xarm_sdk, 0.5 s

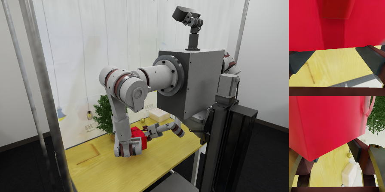R 325 25 120, 80 4 -59, 59 -7 80, 45. L 346 195 119, -22 1 -97, -97 10 22, 77. Camera -420 636 771, 72 -61 -34, -65 -76 0
right.set_servo_cartesian([325.2, 25.4, 120.1, 126.6, -4.3, 89.4])
right.set_gripper_position(490)
left.set_servo_cartesian([345.7, 195.4, 119.4, 167.1, -1.0, -95.9])
left.set_gripper_position(836)

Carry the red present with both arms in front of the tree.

right.set_servo_cartesian([322.3, 3.6, 113.9, 127.0, -3.4, 88.4])
right.set_gripper_position(485)
left.set_servo_cartesian([344.3, 168.0, 111.9, 167.4, -1.5, -96.4])
left.set_gripper_position(848)
